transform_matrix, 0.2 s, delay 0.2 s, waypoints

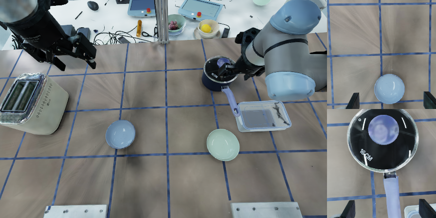R 579 -278 191, 23 0 -97, -4 -100 -1, 88. L 510 238 373, 8 -3 -100, 0 -100 3, 87. Camera 223 -14 696, 42 4 -91, -2 -100 -5
right matrix: 0.973 -0.041 0.228 0.579 -0.041 -0.999 -0.003 -0.278 0.227 -0.006 -0.974 0.191; gripper: 0.088
left matrix: 0.997 -0.004 0.077 0.510 -0.001 -0.999 -0.033 0.238 0.077 0.033 -0.996 0.373; gripper: 0.087

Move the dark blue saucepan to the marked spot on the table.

right matrix: 0.945 -0.008 0.326 0.578 -0.007 -1.000 -0.004 -0.290 0.326 0.002 -0.945 0.127
